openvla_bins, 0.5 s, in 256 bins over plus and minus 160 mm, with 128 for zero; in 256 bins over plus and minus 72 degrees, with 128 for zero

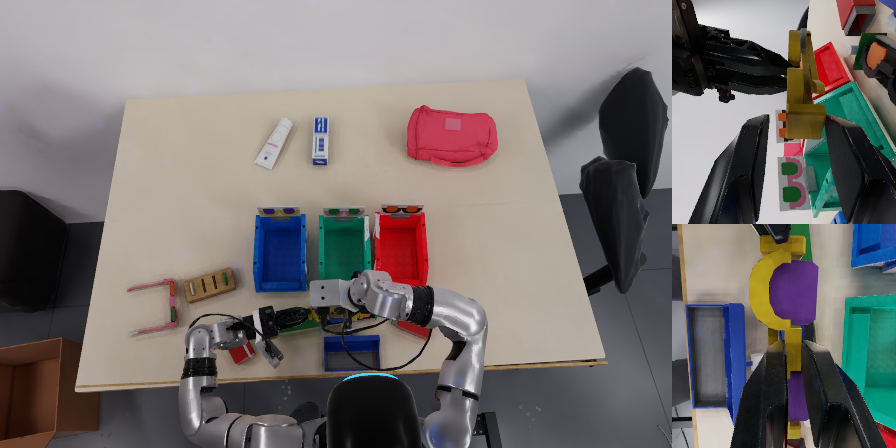R 2 173 914, -41 39 83, -4 -91 41, 8. L -62 186 914, 97 -20 17, -7 42 91, 31. Camera 1035, 0 -41 -91

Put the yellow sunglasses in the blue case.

128 128 128 128 128 129 0 104 133 124 128 128 128 98
